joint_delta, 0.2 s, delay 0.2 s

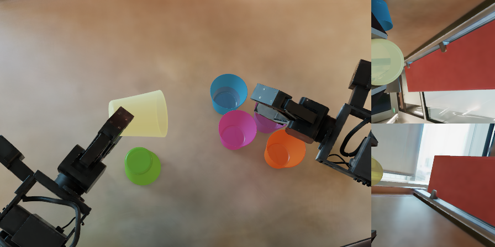R joints 29 -34 1 -128 -105 26 -2, 347 -107 239, 68 72 -14, 6 -24 -97, 100. L joints 28 36 2 -129 107 28 3, 351 111 254, 66 -74 -13, -7 -23 97, 60. Camera 158 53 869, 26 -6 -96, -24 -97 0

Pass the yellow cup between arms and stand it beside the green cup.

R599416424414675516441499 L548627599447376550523489
